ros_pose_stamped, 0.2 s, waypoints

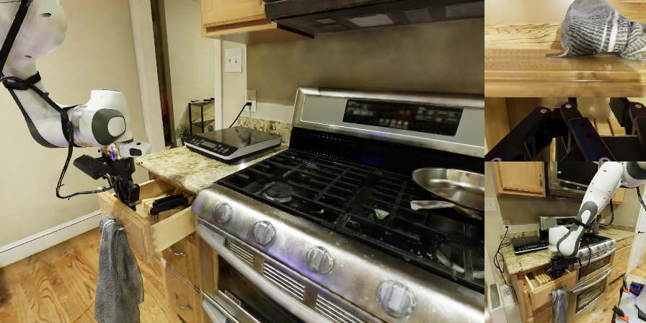R 491 149 -67, 0 0 -100, 30 95 0, 40. Camera 33 -414 320, 87 35 -34, 38 -93 2
pose: {position: {x: 0.4913, y: 0.1485, z: -0.0673}, orientation: {x: -0.154, y: -0.988, z: 0.002, w: 0.000}}
gripper: {position: 0.0401}

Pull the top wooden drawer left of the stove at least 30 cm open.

pose: {position: {x: 0.4380, y: 0.1654, z: -0.0659}, orientation: {x: -0.156, y: -0.988, z: 0.001, w: -0.002}}
gripper: {position: 0.0402}
